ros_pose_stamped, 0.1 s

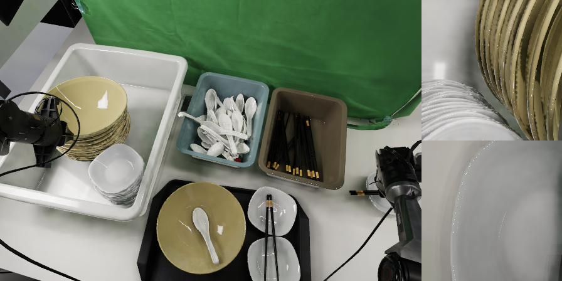R 492 -417 45, 10 -42 -90, -96 -26 2, 11. L 356 404 230, 38 12 -92, 91 14 39, 3. Camera 143 -7 774, 46 13 -88, 25 -97 -1
right_pose: {position: {x: 0.4918, y: -0.4173, z: 0.0450}, orientation: {x: 0.776, y: -0.591, z: 0.171, w: 0.141}}
right_gripper: {position: 0.0107}
left_pose: {position: {x: 0.3564, y: 0.4039, z: 0.2298}, orientation: {x: 0.634, y: 0.747, z: 0.172, w: 0.107}}
left_gripper: {position: 0.0030}

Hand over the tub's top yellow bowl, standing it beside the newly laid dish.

right_pose: {position: {x: 0.4917, y: -0.4171, z: 0.0448}, orientation: {x: 0.776, y: -0.591, z: 0.171, w: 0.141}}
right_gripper: {position: 0.0064}
left_pose: {position: {x: 0.3628, y: 0.4050, z: 0.2599}, orientation: {x: 0.627, y: 0.740, z: 0.204, w: 0.131}}
left_gripper: {position: 0.0000}
